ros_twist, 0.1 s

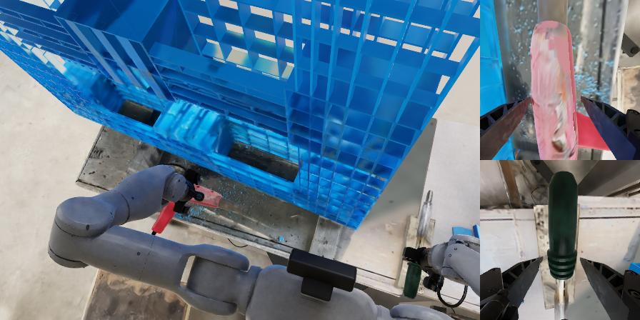R 220 -256 51, 8 17 -98, 5 98 17, 61. L 238 460 36, 21 2 -98, -98 6 -21, 83. Camera -2 12 1179, 32 26 -91, 30 -94 -16

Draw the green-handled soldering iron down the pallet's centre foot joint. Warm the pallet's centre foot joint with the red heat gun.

right_twist: {linear: {x: 0.000, y: 0.000, z: 0.000}, angular: {x: 0.00, y: 0.00, z: 0.00}}
right_gripper: {position: 0.060}
left_twist: {linear: {x: 0.005, y: 0.005, z: -0.009}, angular: {x: 0.00, y: 0.00, z: 0.00}}
left_gripper: {position: 0.083}
